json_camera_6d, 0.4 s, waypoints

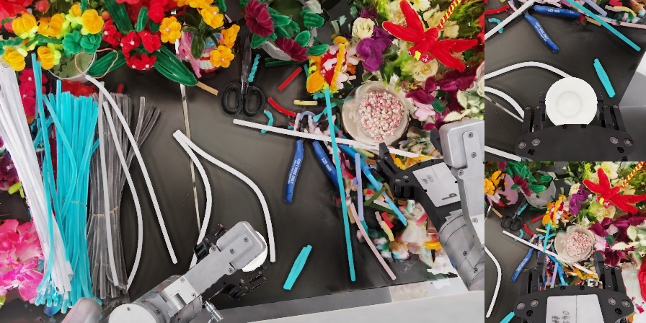R 208 -15 857, -22 -65 73, 96 -26 7, 59. L 3 122 955, 54 -30 78, 64 75 -15, 55. Camera 1035, 0 -20 -98
{"right": {"position": [0.208, -0.015, 0.857], "rotation": [-0.146, -0.718, -0.681, 0.964, -0.259, 0.066], "gripper": 0.059}, "left": {"position": [0.003, 0.122, 0.955], "rotation": [0.544, -0.583, -0.603, 0.639, 0.754, -0.152], "gripper": 0.055}}

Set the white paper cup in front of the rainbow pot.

{"right": {"position": [0.153, -0.027, 0.906], "rotation": [-0.092, -0.780, -0.619, 0.977, -0.192, 0.097], "gripper": 0.034}, "left": {"position": [-0.023, 0.041, 0.971], "rotation": [0.402, -0.708, -0.580, 0.820, 0.561, -0.116], "gripper": 0.053}}
